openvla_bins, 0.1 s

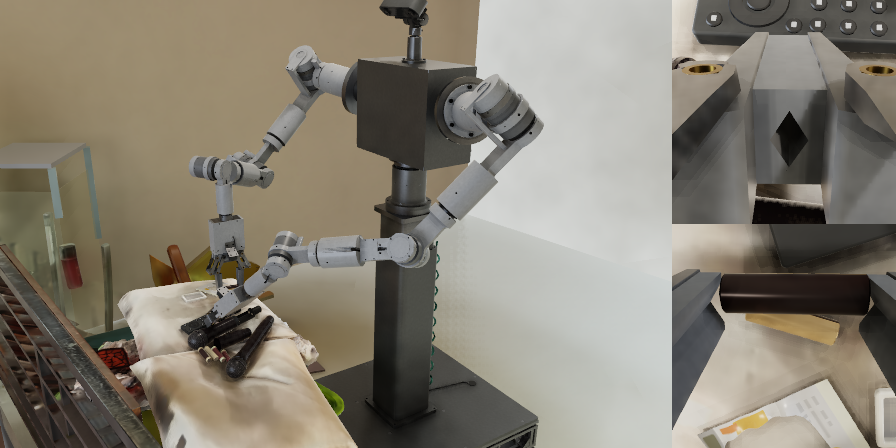R -308 177 1870, 0 94 34, -88 16 -45, 49. L -337 261 1741, -58 46 67, 63 -26 73, 0. Base. Camera 947, 0 -94 -34

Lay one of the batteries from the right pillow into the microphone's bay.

135 132 117 128 112 122 150 128 128 128 128 128 128 0 128 128 128
